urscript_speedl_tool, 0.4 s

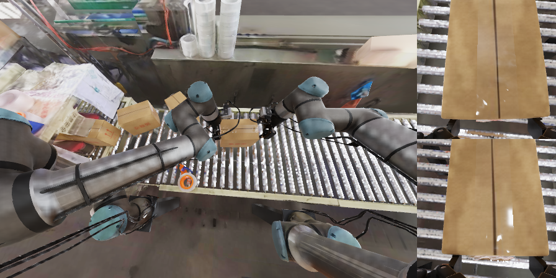R 252 595 304, -26 96 0, 0 0 100, 88. L 39 598 304, 26 96 0, -1 0 -100, 88. Camera 740, -3 92 39, 100 4 0

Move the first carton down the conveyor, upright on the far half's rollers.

speedl(in_tool([-0.054, 0.013, -0.016, 0.00, 0.00, 0.03]), a=5) # right
rq_move(0) # right
speedl(in_tool([0.054, -0.018, 0.016, -0.02, 0.01, 0.02]), a=5) # left
rq_move(0) # left
